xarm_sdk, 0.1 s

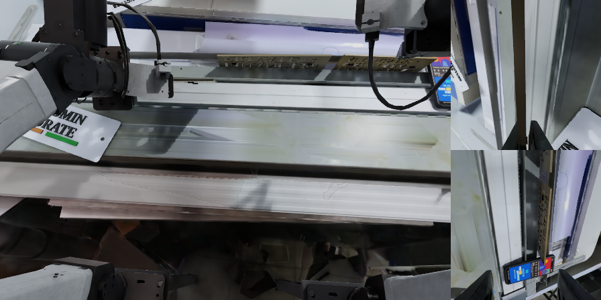R 393 -252 243, 43 -6 -90, 90 0 43, 48. L 374 223 150, 60 8 -79, -79 -2 -61, 7. Camera 48 -1 551, 42 6 -91, 6 -100 -4
right.set_servo_cartesian([392.8, -252.3, 243.3, 154.3, 2.8, 88.4])
right.set_gripper_position(411)
left.set_servo_cartesian([374.4, 223.2, 150.0, -142.6, 2.8, -86.2])
left.set_gripper_position(58)

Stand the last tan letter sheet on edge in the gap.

right.set_servo_cartesian([392.9, -252.3, 243.4, 154.3, 2.8, 88.4])
left.set_servo_cartesian([397.3, 244.0, 160.2, -148.6, 1.2, -89.8])
left.set_gripper_position(0)
